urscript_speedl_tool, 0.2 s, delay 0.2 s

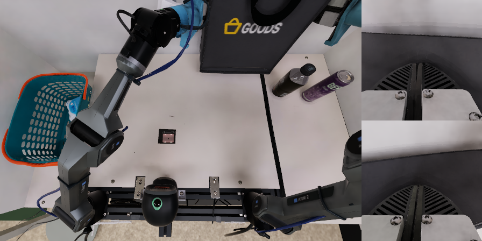R 360 293 419, -42 40 81, 19 92 -35, 0. L 80 328 431, 57 40 72, 27 -91 30, 0. Camera 583, -1 96 28, 100 1 0

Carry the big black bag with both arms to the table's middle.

speedl(in_tool([0.000, 0.000, 0.000, 0.00, 0.00, 0.00]), a=5) # right
rq_move(255) # right
speedl(in_tool([-0.017, -0.002, 0.003, -0.02, -0.04, 0.00]), a=5) # left
rq_move(255) # left
